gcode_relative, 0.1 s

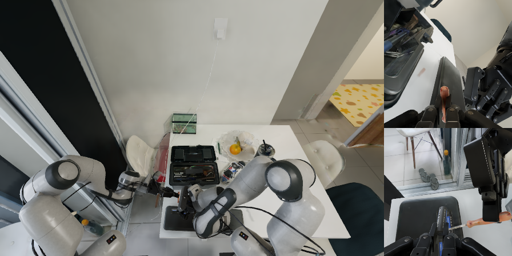R 275 13 84, 10 59 -80, 98 -18 -1, 14. L 353 26 94, -28 -95 -16, -64 6 77, 10. Camera -88 -31 1146, 69 -3 -73, -3 -100 2

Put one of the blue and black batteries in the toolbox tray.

T1 G91 G1 X12.7 Y-11.5 Z13.6 A0.0 B-0.1 C0.8 S0.2
T2 G91 G1 X0.0 Y0.0 Z0.0 A0.0 B0.0 C0.0 S0.4
